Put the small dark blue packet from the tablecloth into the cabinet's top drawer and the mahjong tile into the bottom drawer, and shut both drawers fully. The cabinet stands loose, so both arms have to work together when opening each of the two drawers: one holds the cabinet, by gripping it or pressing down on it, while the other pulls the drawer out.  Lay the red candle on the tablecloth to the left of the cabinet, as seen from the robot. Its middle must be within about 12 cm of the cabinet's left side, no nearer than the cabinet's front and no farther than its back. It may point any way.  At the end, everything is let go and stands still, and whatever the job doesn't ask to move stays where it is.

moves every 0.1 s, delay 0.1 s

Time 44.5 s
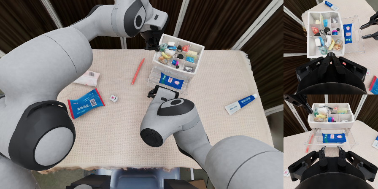C569 R535668322527567569593500464042e555548207 L525652366539592496458514411001e445579263

R507502522 L499508499
R507502523 L499508499
R508501525 L499508499
R506502521 L499508499
R504501515 L499508499
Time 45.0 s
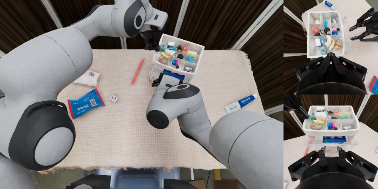C569 R539669333527567569593500464042e557550216 L525652366539592496458514411001e445579263

R504501515 L499508499
R504502514 L499508499
R503502510 L499508499
R501501505 L499508499
R501501505 L499508499
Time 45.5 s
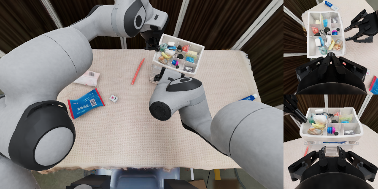C569 R541669338527567569593500464042e558552220 L525652366539592496458514411001e445579263

R502501506 L499508499
R503501508 L499508499
R502502508 L499508499
R502502507 L499508499
R500502504 L499508499
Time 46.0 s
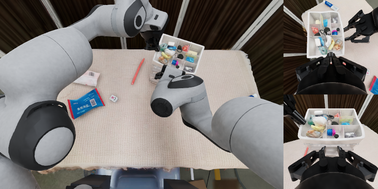C569 R542669341527567569593500464042e558552221 L525652366539592496458514411001e445579263

L499508499
L499508499
L499508499
L499508499
L499508499
L499508499
L499508499
R495506488 L499508499
R490512475 L499508499
R491510474 L499508499
R497516489 L499508499
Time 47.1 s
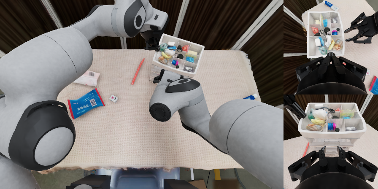C569 R539673334526568569593500464043e558553223 L525652366539592496458514411001e445579263

R501527502 L499508499
R502535502 L499508499
R500532502 L499508499
R499526503 L499508499
R499529502 L499508499
